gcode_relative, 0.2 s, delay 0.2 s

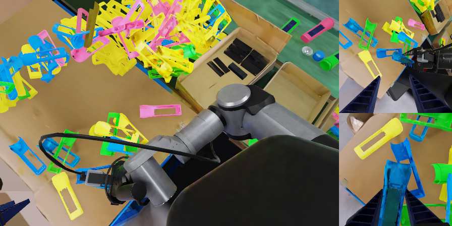R 287 170 111, 28 50 -82, 82 -57 -7, 45. L 327 334 319, 22 -60 -77, -40 -78 48, 58. Camera 153 28 878, 29 -18 -94, -53 -85 0

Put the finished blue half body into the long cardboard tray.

T1 G91 G1 X27.1 Y-47.2 Z18.1 A-1.7 B2.5 C-3.7 S0.0
T2 G91 G1 X0.0 Y0.0 Z0.0 A0.0 B0.0 C0.0 S58.5
